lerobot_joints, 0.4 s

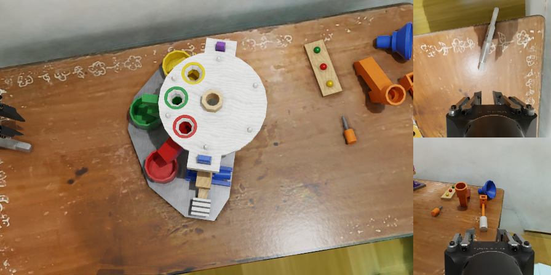R joints 14 4 -103 94 75 27 -6, 463 -414 45, 81 34 -47, 39 -92 2, 44. L joints -51 -43 121 -77 127 0 -56, 507 312 97, -1 -31 -95, 100 2 -2, 22. Camera 308 -7 864, 23 2 -97, 0 -100 -2
{"right_j1.pos": 13.6, "right_j2.pos": 3.8, "right_j3.pos": -103.3, "right_j4.pos": 94.4, "right_j5.pos": 75.4, "right_j6.pos": 26.5, "right_j7.pos": -5.7, "right_grip.pos": 43, "left_j1.pos": -50.9, "left_j2.pos": -43.3, "left_j3.pos": 120.9, "left_j4.pos": -76.7, "left_j5.pos": 127.0, "left_j6.pos": -0.4, "left_j7.pos": -55.6, "left_grip.pos": 22}

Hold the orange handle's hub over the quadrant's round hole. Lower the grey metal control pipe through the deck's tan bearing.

{"right_j1.pos": 13.6, "right_j2.pos": 3.8, "right_j3.pos": -103.3, "right_j4.pos": 94.4, "right_j5.pos": 75.4, "right_j6.pos": 26.5, "right_j7.pos": -5.8, "right_grip.pos": 44, "left_j1.pos": -49.1, "left_j2.pos": -54.6, "left_j3.pos": 123.0, "left_j4.pos": -73.3, "left_j5.pos": 133.2, "left_j6.pos": -2.2, "left_j7.pos": -60.4, "left_grip.pos": 21}
